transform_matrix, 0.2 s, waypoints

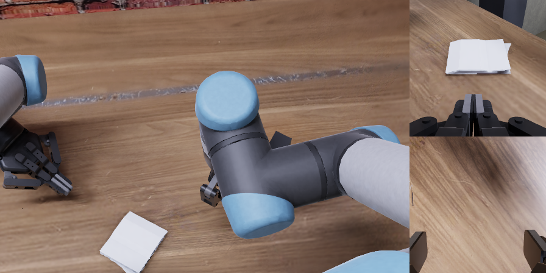R 482 -85 95, 22 -9 -97, -75 62 -23, 75. L 529 201 60, -57 -68 -45, -77 64 0, 1. Camera 9 32 888, 57 -9 -81, -16 -99 0
right matrix: -0.620 -0.754 0.219 0.482 -0.782 0.617 -0.089 -0.085 -0.068 -0.226 -0.972 0.095; gripper: 0.075
left matrix: -0.288 -0.767 -0.573 0.529 -0.350 0.641 -0.683 0.201 0.891 0.004 -0.453 0.060; gripper: 0.001

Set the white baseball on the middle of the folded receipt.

right matrix: -0.631 -0.762 0.142 0.500 -0.774 0.630 -0.060 -0.147 -0.044 -0.148 -0.988 0.099; gripper: 0.081
left matrix: -0.286 -0.768 -0.574 0.529 -0.351 0.641 -0.683 0.202 0.892 0.006 -0.453 0.059; gripper: 0.000
